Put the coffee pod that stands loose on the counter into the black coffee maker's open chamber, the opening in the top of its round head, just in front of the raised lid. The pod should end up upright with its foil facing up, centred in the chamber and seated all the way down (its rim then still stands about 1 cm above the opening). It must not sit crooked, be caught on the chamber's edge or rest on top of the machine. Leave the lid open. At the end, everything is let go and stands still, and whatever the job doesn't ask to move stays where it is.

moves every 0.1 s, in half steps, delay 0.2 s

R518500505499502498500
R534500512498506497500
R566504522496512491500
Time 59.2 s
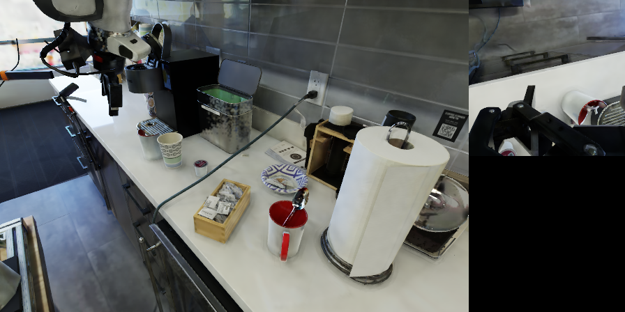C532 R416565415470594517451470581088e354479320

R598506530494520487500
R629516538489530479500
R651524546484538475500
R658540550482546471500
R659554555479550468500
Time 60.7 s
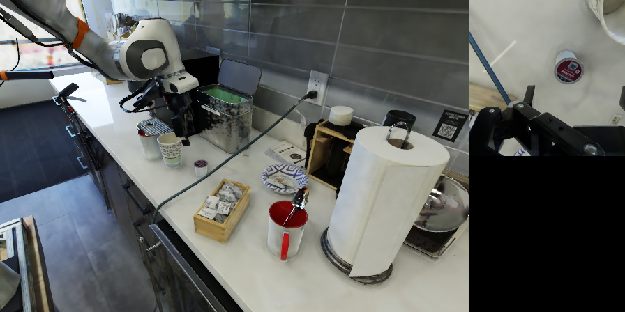C532 R467602430519598499504500600088e384485349

R519510507
R517500504
R516496502
R514496500
R514496500
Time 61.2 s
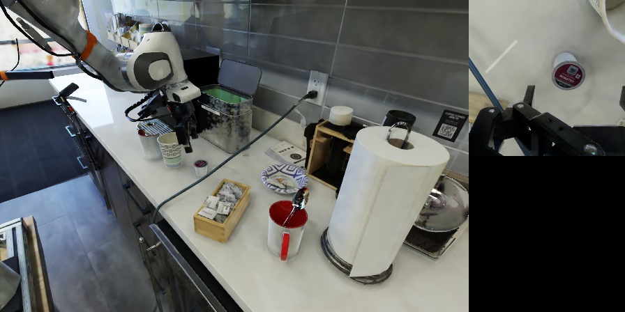C532 R468606431519598499506500600088e387487352

R514498500
R512498500
R508500502
R504502502
hold
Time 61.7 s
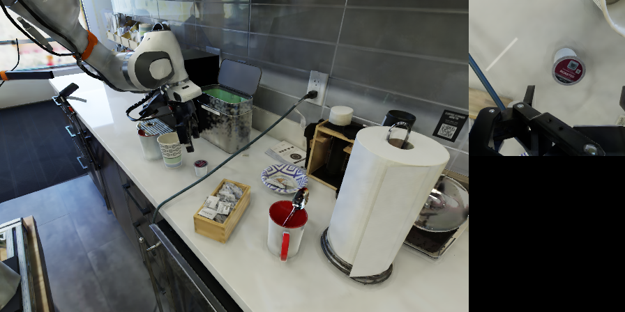C532 R470606431521598498507500600088e387487352

hold
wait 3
R504512500
R511524502
R517552501
R520576501
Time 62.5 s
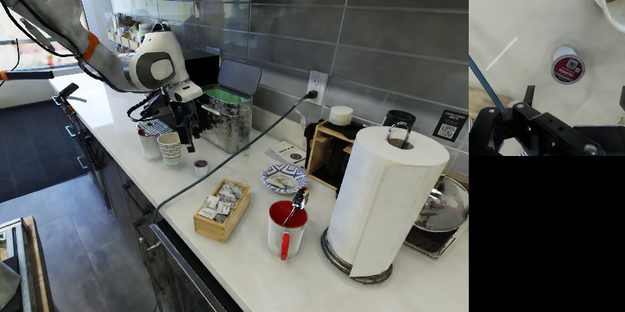C532 R471607432521598498506500600088e389488354

R518584503
R514584503
R509568503
R508552505
R505534504
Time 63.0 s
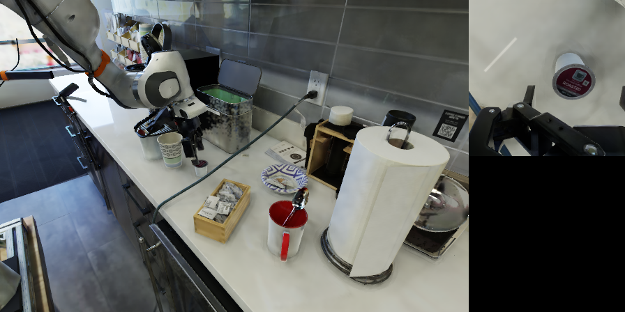C532 R473621431521598498506500600088e394491358

R502520503
R502508503
hold
hold
hold
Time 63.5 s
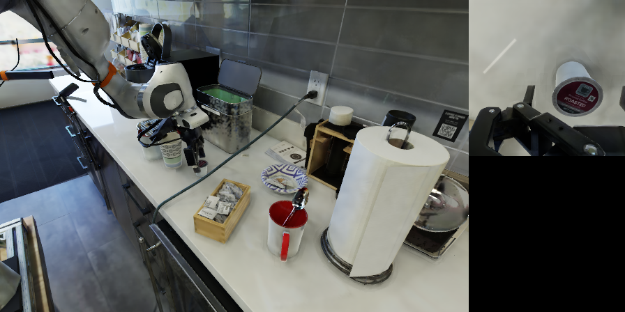C532 R474626432521598498506500600088e397494360

hold
hold
hold
hold
hold
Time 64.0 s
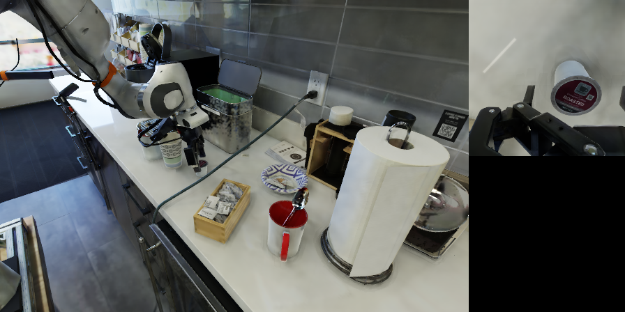C532 R474625432521598498507500600088e397494360

hold
R499500498500500500460
R499500498500500500460
R499500498500500500460
R499500498500500500460
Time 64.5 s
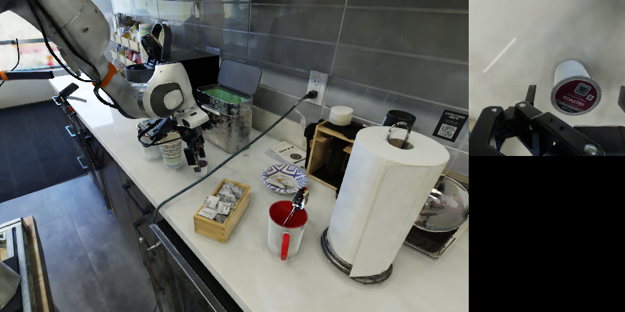C532 R474625432521598498507500600076e397494360

R499500498500500500460
R499500498500500500460
R497500499500500500460
R497500499500500500460
R497500499500500500460
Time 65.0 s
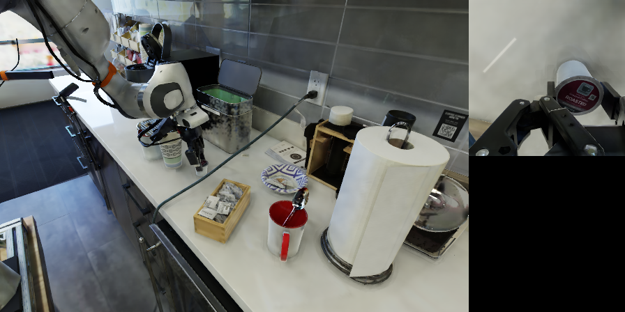C532 R474625432521598498507500600051e397494360

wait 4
R499490498
R501480497
R502460499
R503440498
R505412497
R503394493
R500372496
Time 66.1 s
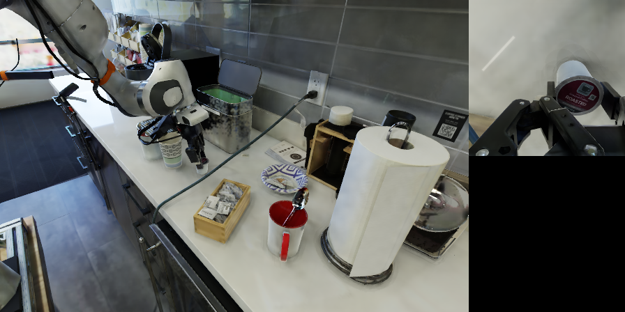C532 R475621433523597499507499600051e395492359

R494360499499496506490
R481344507499490506490
R470334517497484507490
R451332531497476507490
R437334543498472508490
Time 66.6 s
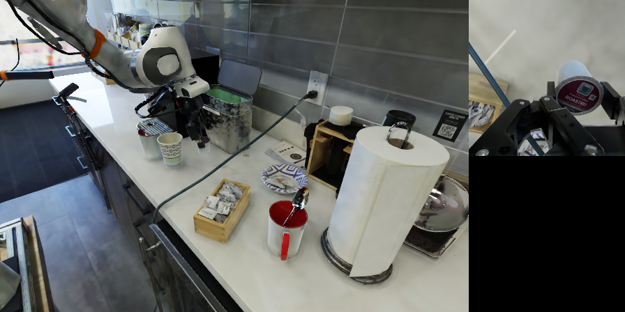C532 R476597433524597499506500600051e387487352

R420344556500468507490
R409354566498464508490
R398368575498462508490
R394378583498460508490
R388392589498458508490
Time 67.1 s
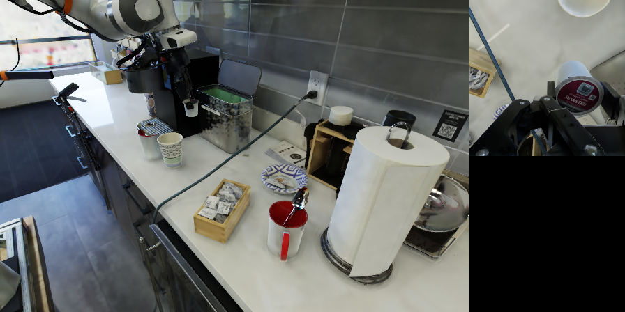C532 R464568444524597502488500599051e378483347

R387402594498456508490
R383414599498456508490
R382422605498456508490
R379434611498456508490
R380446620497456509490
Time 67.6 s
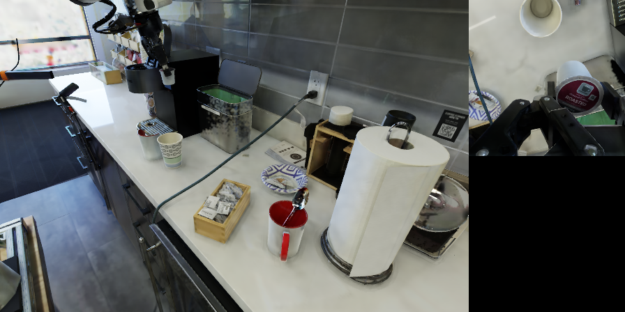C532 R443550461524597508465501594051e374482349

R382462628497458509490
R386472633495460508490
R391484634494464506490
R398494634494468506490
R412502626494474506490
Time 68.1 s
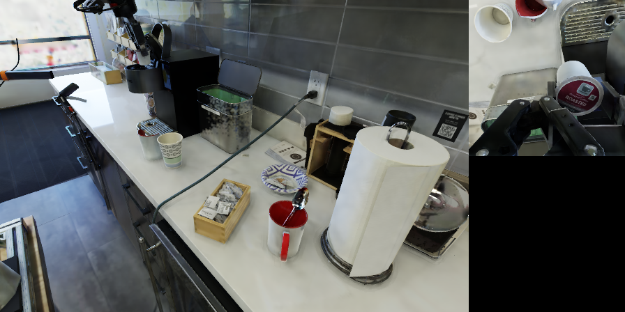C532 R419541482520597513444500583051e374486358

R424508615496480505490
R444510598496488505490
R455512581496492505490
R470508560497496507490
R480504543499498506490
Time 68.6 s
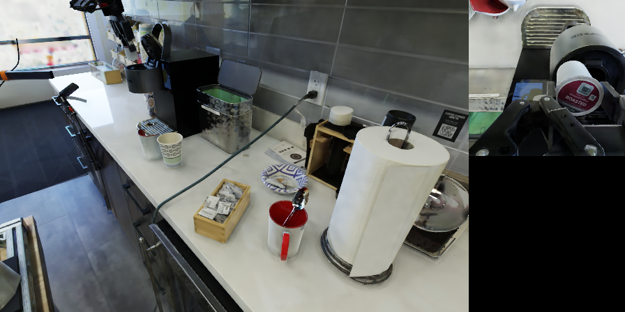C532 R404543501519597514434501576051e376493372

R491498527
R497494514
R499494506
R497494502
R496496500
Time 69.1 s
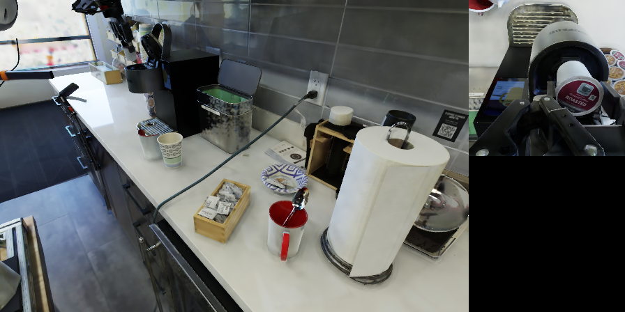C532 R402544507518597515434500575051e377498379

R497498502
hold
hold
hold
hold
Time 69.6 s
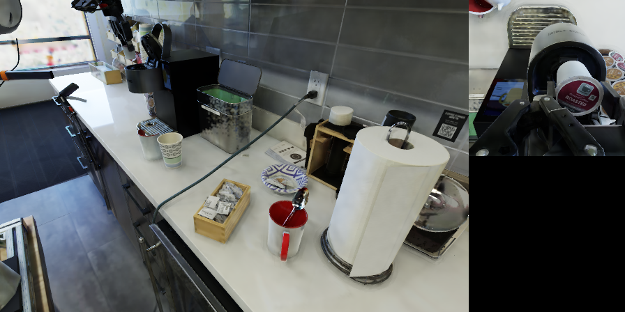C532 R401544507516598514434500575051e377499380

hold
R502498496
R502498496
R502500496
R502500496
hold
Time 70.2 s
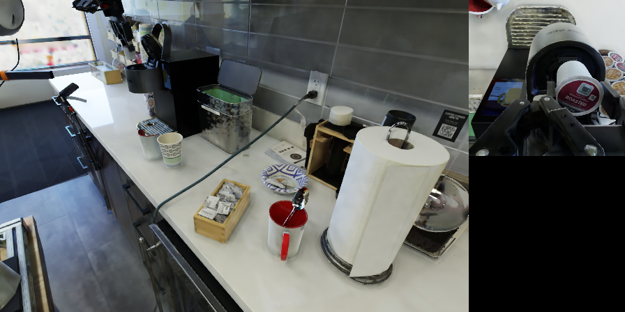C532 R401544507516598514434500575051e377500380

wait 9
R505502504
R514502510
R522512519
R530524528
R528534532
R522540534
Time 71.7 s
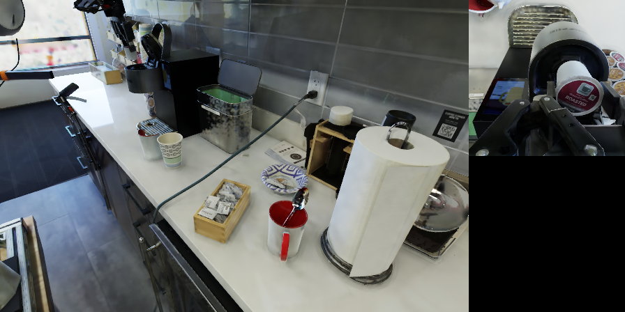C532 R403545507516598513434501575051e378500381

R516532532
R511524531
R508512528
R506506525
R508502523
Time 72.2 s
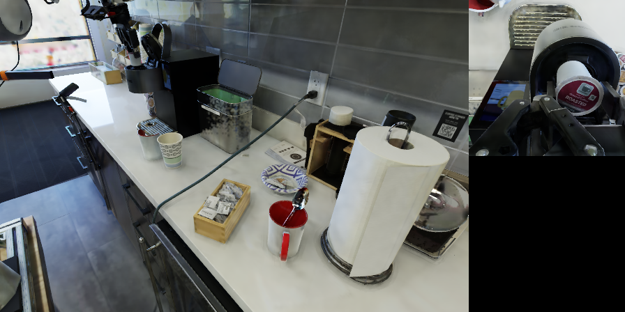C532 R405550508516598512434501575051e379502382

R508502523
R507502522
R507502522
R506504520
R504504517
R501502513
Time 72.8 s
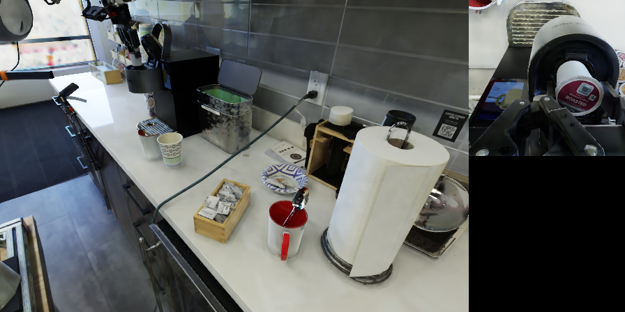C532 R406550510516598513434500575051e379502383

R498500508
R498498504
hold
R500498496
R500498496
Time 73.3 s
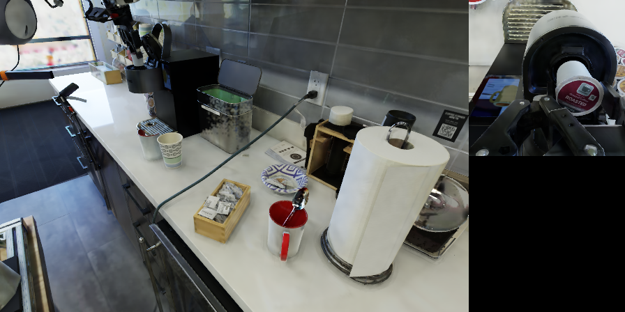C532 R406551512516598514434500575051e379504384

R501500494
R500500496
R500500496
R500500496
R500500496
R500500496
R500500496
R500500496
R500500496
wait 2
R499500498
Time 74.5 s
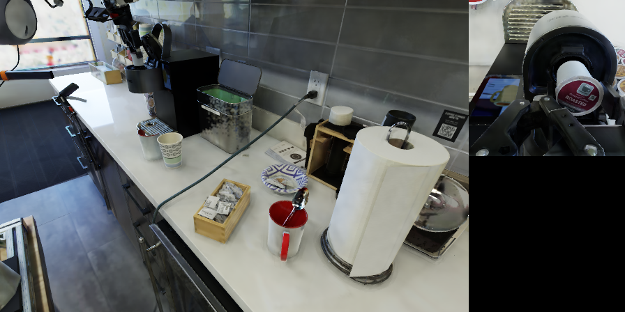C532 R406551511516598514434500575051e379504384

R500502500
R500506500
R500508500
R500514500
R500518500
R500522500
R500526500
R501520502
R500520504
R502520506
R502520506
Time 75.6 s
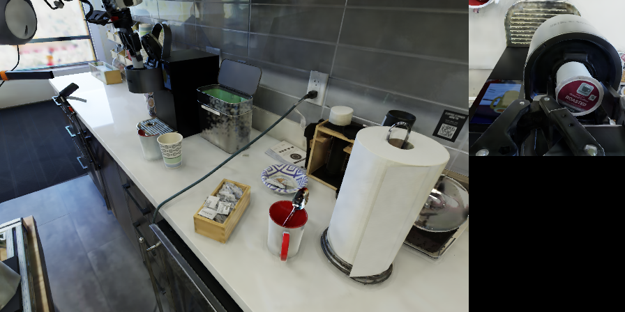C532 R406554511516598512434502575051e379504384

R502522503
R502522503
R502520503
R501520502
R501520502
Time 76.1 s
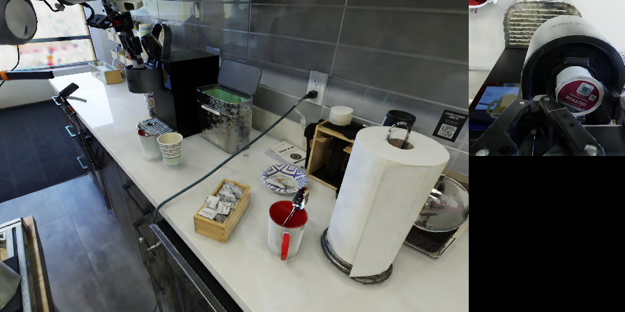C532 R406557511516598512433502574051e379504384

R503516501
R503514501
R502514499
R502510499
R502508499
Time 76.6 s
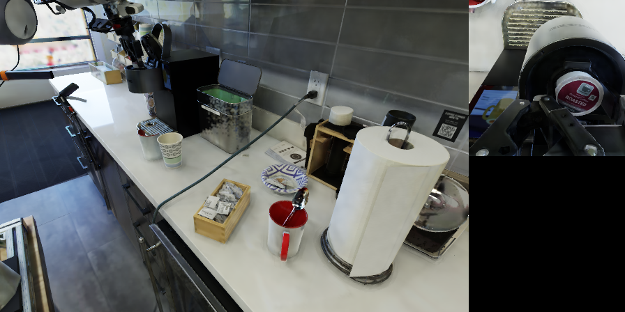C532 R406560511516598512433502574051e379504384

R502506499
R502506499
R501506497
R500506496
R498508494
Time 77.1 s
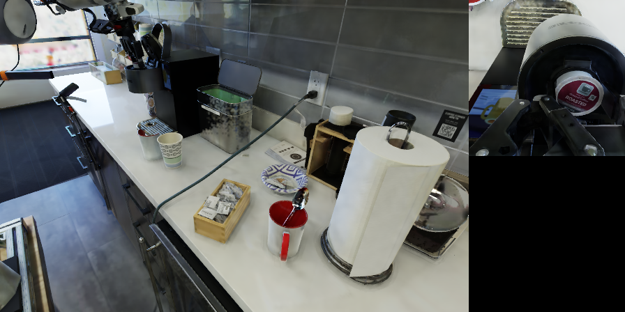C532 R406560512516598513433501574051e379503384

R497508495
R497508495
R497508495
R496508498
R496508498497500502517
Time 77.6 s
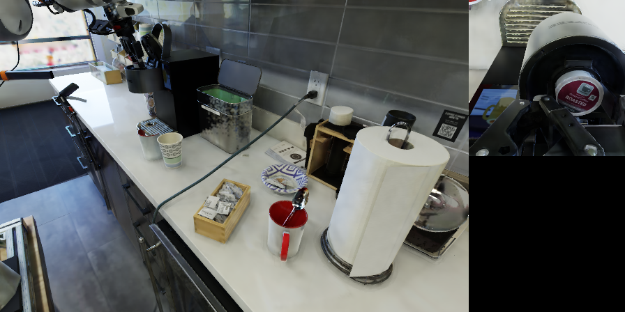C532 R406560511517597515434500575051e379502382

R496508498497500502517
R496508498497500502517
R497504499497500502511
R496492505
R495488508
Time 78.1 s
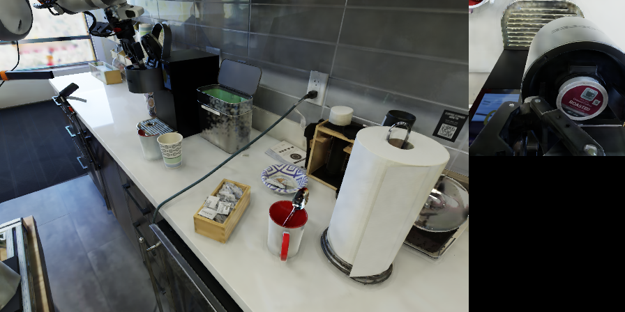C532 R406562510517598513434501575067e380502382

R495488508
R497490507
R498494508
R500498507
R500504507
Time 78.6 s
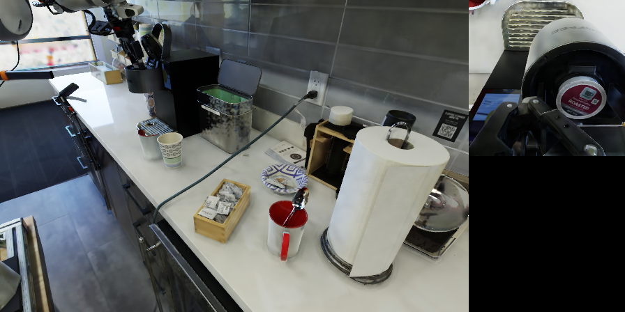C532 R406560510516598513434501575067e380502382

R499506506
R497492502500498500521
R497476499500498500521
R494450490502498499518
R488432481502498499509
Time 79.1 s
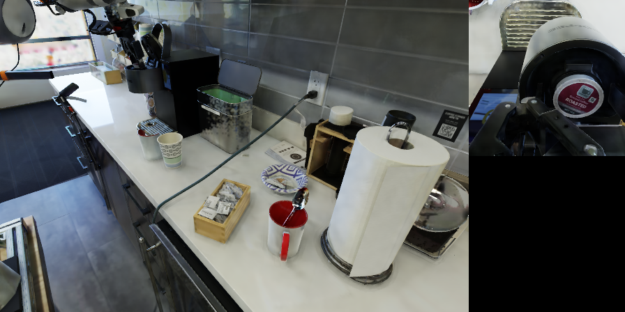C532 R406560511516598513434500575079e379503383

R480424465
R474418448
R472428437
R473440432
R479464438
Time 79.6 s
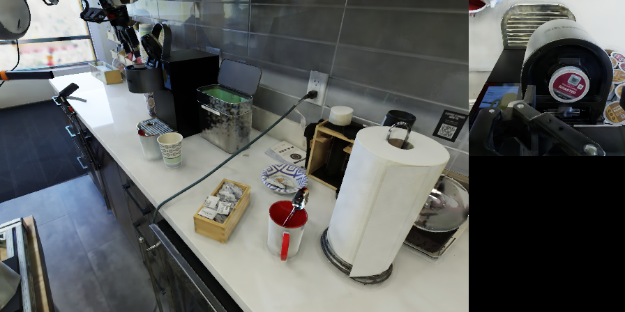C532 R402548509515598515435499576088e378500381

R485482443
R494496454
R500502462
R506504468
R507502474
